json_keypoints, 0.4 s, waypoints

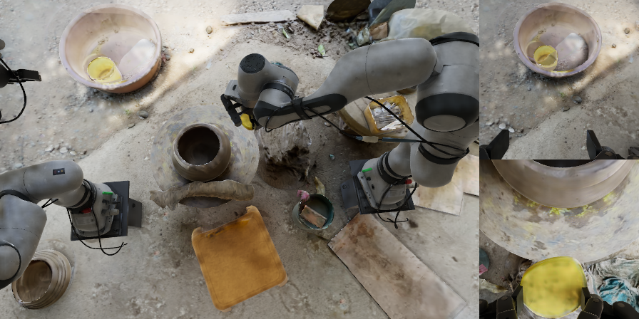R 230 -71 494, -1 0 -100, 93 36 -1, 64. L 349 671 704, 48 1 -88, 1 -100 0, 89. Camera -230 -1 1448, 30 -1 -95, -9 -100 -2
{"right": {"points": [231.0, -70.7, 614.0, 191.3, -86.1, 494.2, 269.2, -55.8, 493.7]}, "left": {"points": [291.5, 670.5, 809.5, 349.4, 616.5, 704.1, 348.3, 725.7, 704.2]}}

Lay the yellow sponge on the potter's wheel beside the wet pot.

{"right": {"points": [229.4, -51.9, 534.6, 208.7, -60.1, 414.8, 249.0, -44.4, 414.5]}}
